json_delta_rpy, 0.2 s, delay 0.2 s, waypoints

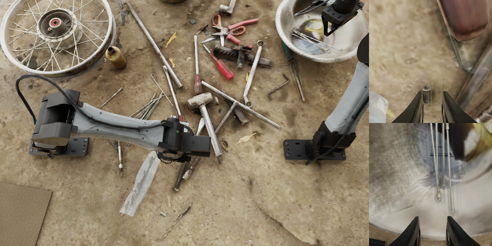R 391 -488 137, -11 -15 -98, 59 -81 6, 29. L -22 27 10, 0 -1 -100, -10 -99 1, 22. Camera -141 -11 767, 29 2 -96, 2 -100 -1

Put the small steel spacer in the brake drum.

{"right": {"position": {"x": -2.8, "y": 2.9, "z": 16.1}, "rotation": {"roll": 0.2, "pitch": -1.9, "yaw": 0.0}, "grip": 0.31}, "left": {"position": {"x": -1.2, "y": 6.0, "z": -8.2}, "rotation": {"roll": 0.9, "pitch": 0.0, "yaw": -0.2}, "grip": 0.22}}
